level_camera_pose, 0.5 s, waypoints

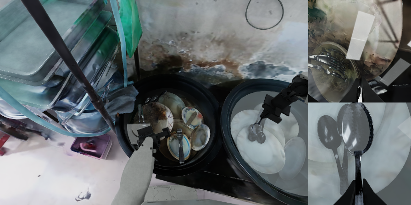R 518 657 302, -13 98 -16, -79 -1 61, 10. L -35 740 224, -9 92 38, 31 39 -87, 4. Base. Head -3 60. Camera 1511, 0 87 49, 100 0 0
R629664325487598484421499561010 L491685306491592538531539413004 B500500500 E500500

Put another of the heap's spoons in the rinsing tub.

R631670323487598483421500561003 L491685306491592538532538413002 E501500
